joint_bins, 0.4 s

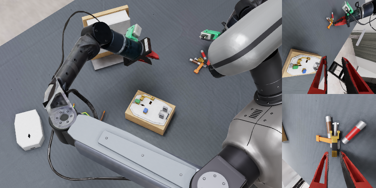R joints 12 117 -62 -9 -47 43, 349 -248 25, 5 49 -87, 15 -86 -48, 20. L joints -38 159 -92 -36 64 -17, 415 0 216, -36 -62 -70, -48 -52 71, 29. Camera -28 461 1132, 36 -33 -87, -68 -73 0

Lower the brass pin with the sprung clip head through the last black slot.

127 129 127 127 129 128 48 128 128 128 128 128 128 76
